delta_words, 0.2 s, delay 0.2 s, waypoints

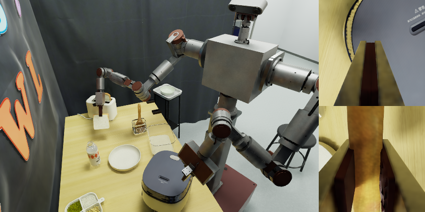R -413 816 1085, -1 86 -50, -16 49 85, 12. L 109 714 501, -35 94 3, -60 -24 76, 0. Base. Camera 1010, 0 56 83, 100 0 0

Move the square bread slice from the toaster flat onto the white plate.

R right 120 down 71 near 156 tipnear 25 ccw 13 tipright 9 close 2 L right 0 tipaway 0 B500500503
